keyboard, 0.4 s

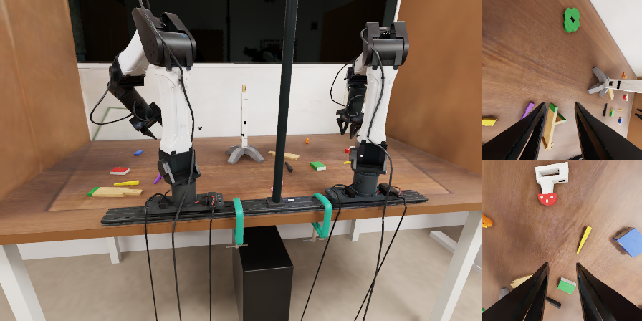R 429 264 991, 2 97 22, 54 18 -82, 40. L -286 226 870, 27 79 54, 75 -53 40, 42. Camera 378, 0 36 93, 100 0 0

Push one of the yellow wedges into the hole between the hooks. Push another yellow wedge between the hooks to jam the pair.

R> d31 f32 s16 k8 e11 j1 x1 L> a24 f11 s23 k9 q12 l1 x1
